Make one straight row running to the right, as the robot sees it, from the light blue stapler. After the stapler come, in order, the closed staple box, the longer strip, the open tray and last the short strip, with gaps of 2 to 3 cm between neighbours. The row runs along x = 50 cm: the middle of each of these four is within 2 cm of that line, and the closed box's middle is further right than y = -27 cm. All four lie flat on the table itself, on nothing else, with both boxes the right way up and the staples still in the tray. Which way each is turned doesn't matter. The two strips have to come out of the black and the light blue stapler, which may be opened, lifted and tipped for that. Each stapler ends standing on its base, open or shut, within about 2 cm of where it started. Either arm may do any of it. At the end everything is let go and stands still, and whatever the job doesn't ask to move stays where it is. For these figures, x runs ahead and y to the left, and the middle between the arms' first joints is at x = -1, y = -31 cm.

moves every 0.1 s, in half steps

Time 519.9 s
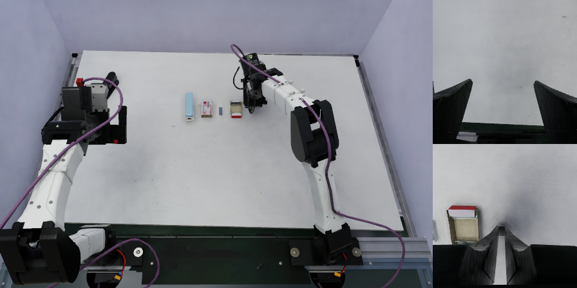C560 R536730427498587549600500503010 L425692373499577564600501501094

R500512492
R500512492
R501512490
R501510490
R500510492
R501510490
R501510490
R501510490
R501510490
R501510490
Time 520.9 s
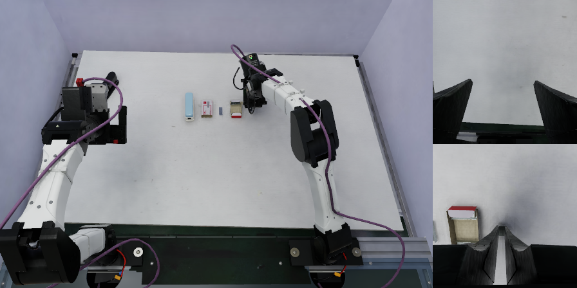C560 R536731427498587549600501503010 L425692373499577564600501501094

R500508492
R500504494
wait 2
R499502499499502499500
R499504499
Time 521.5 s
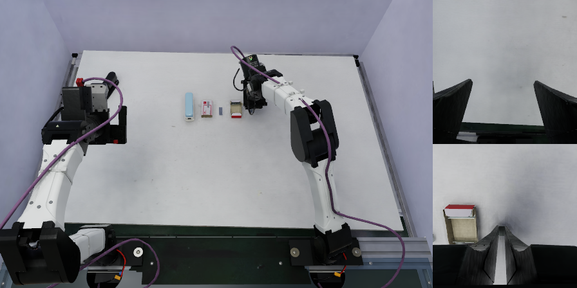C560 R537732427498587548600500502010 L425692373499577564600501501094

R499504499499500499516
R499504499497500497516
R499504499497500497514
hold
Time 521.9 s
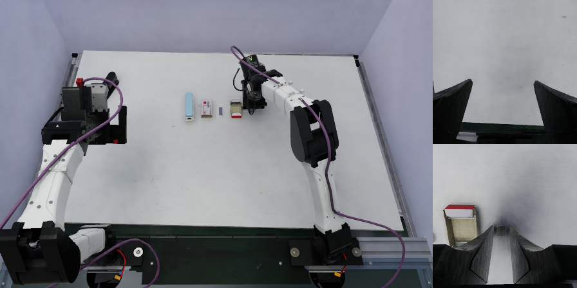C560 R537732427498588548600501502025 L425692373499577564600501501094

hold
hold
hold
R499466501506500503500
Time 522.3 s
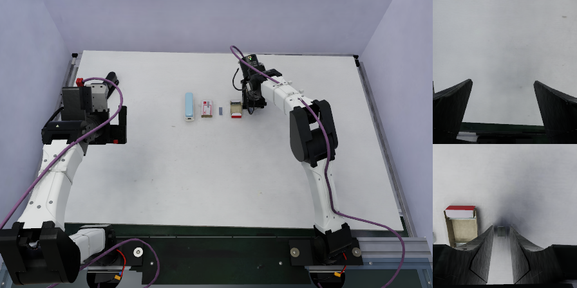C560 R536732427499588548600500502025 L425692373499577564600501501094

R497430503514500505500
R496394507520500507500
R493360510527500511500
R481344480534500510540
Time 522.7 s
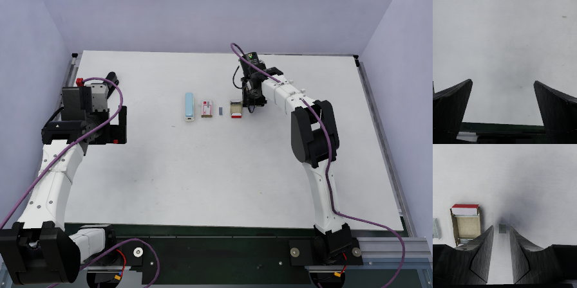C560 R536727427498586551600501502030 L425692373499577564600501501094

R469342448540500506540
R461366424538500502540
R454386429538502502531
R463406448538504502526
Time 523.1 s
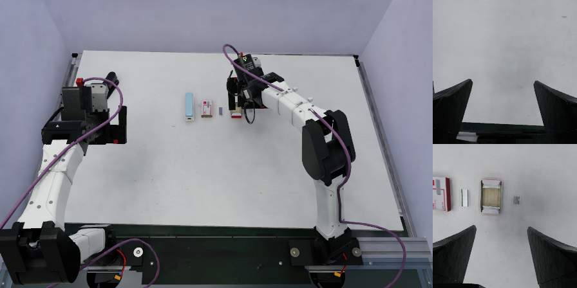C560 R528712414496580560600500506086 L425692373499577564600501501094

R487430472531508504514
R497436479527510503500
R499434486527510503500
R498434482527508503500
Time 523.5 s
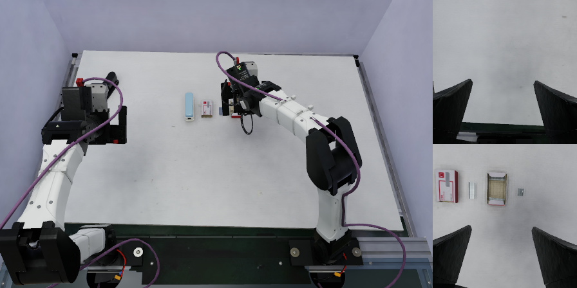C560 R526709409498576565600498505093 L425692373499577564600501501094

R495434479526506504500
R493436483524504506500
R500440492522506506500
R503446494522506506500
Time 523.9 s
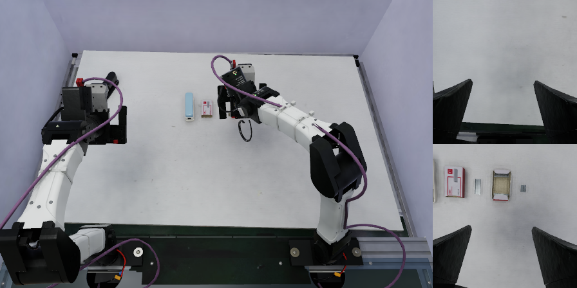C560 R524706405499573568600497505093 L425692373499577564600501501094

R504450493520506505500
R502450489519504506500
R501448490519504506500
R503448497519504506500
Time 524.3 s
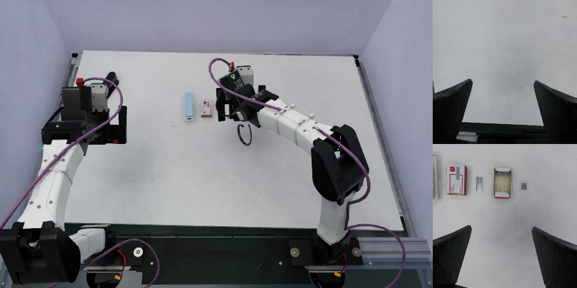C560 R523705403499571570600497505093 L425692373499577564600501501094

R507452501516506506500
R509456505516506506500
R509458505513504506500
R509458505513504506500
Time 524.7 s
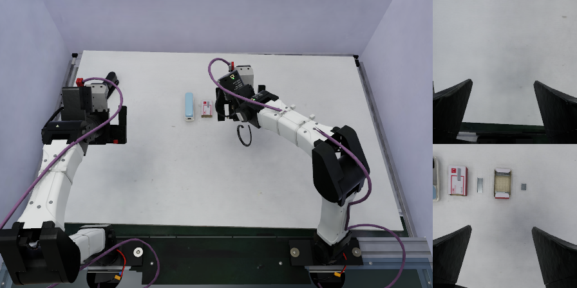C560 R523704403500571571600497504093 L425692373499577564600501501094

R507458504513504506500
R507460504513504506500
R507458504513504506500
R507458504513504506500
R509458505514504505500
R509458505514502505500
R509458505514502505500
R507460504513502506500
R507460504513502506500
R507460504513502506500
R507460504513502506500
R507460504513502506500
R507460504513502506500
R506468505510502504500
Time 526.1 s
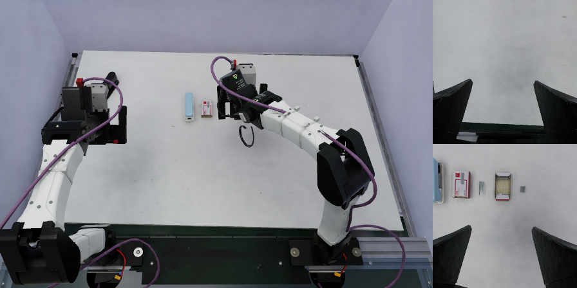C560 R523700403498568574600499503093 L425692373499577564600501501094

R506486505507502501500
R504502504
R506508503
R506506503
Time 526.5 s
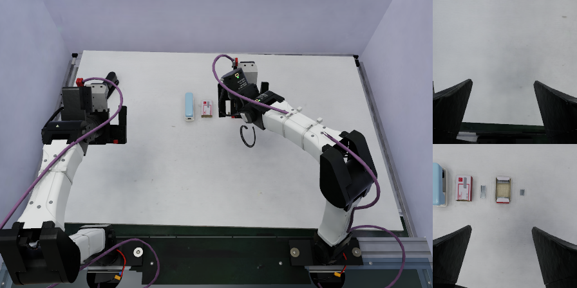C560 R523698403498566575600500503093 L425692373499577564600501501094

R506506503
R504506501
R504506501
R503504503
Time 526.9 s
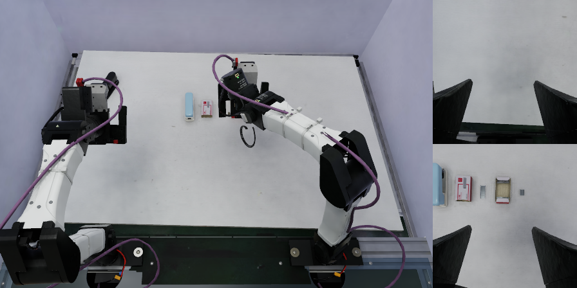C560 R523699403498566575600500503093 L425692373499577564600501501094

R503504503
R503504503
R501504501
R503506503
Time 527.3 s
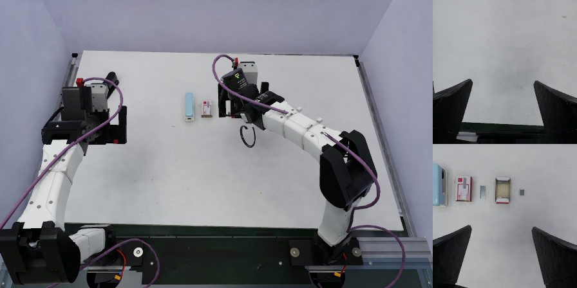C560 R523699403498566575600500503093 L425692373499577564600501501094

R501504501
R501504501
R501504501
R501506501
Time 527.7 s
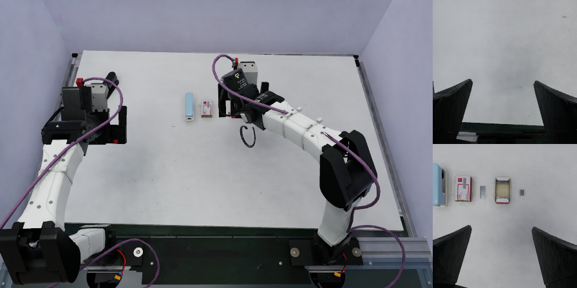C560 R523699403498566575600500503093 L425692373499577564600501501094

done
